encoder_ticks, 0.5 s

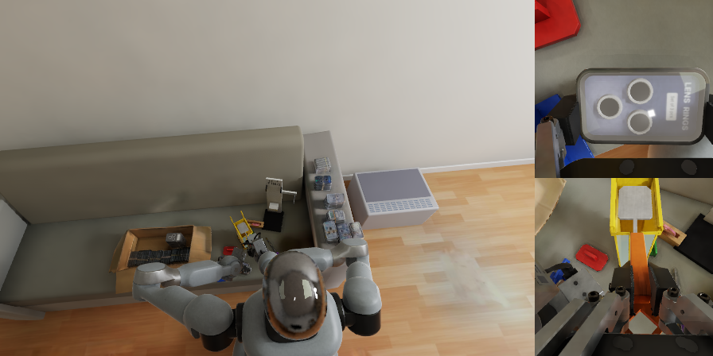R joints -18 72 -58 111 90 -20 76, 400 119 217, 61 27 -75, 40 -92 0, 14. L joints 7 -38 80 -104 -95 20 -40, 341 190 20, 26 -10 -96, -40 -92 -1, 84. Camera -102 50 1534, 56 -3 -83, -9 -100 -3
1848,2865,1387,3314,3071,1822,2916,14,2129,1610,2963,860,972,2280,1598,84

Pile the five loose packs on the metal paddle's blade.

1848,2865,1387,3314,3071,1822,2916,0,2078,1667,2964,830,1003,2338,1689,43
